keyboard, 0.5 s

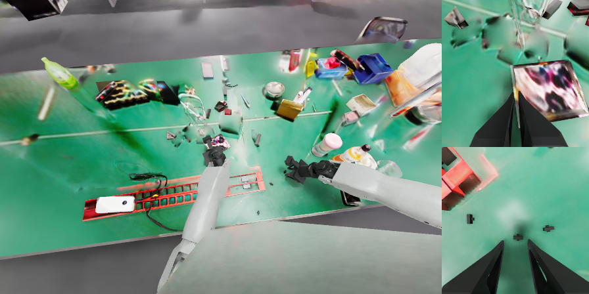R 363 814 215, -36 91 21, 52 1 85, 42. L -60 821 339, -29 76 58, 89 -1 46, 8. Base. Head -8 66. Camera 848, 0 91 41, 100 0 0

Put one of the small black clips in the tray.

L> d14 r5 s1 e7 x8
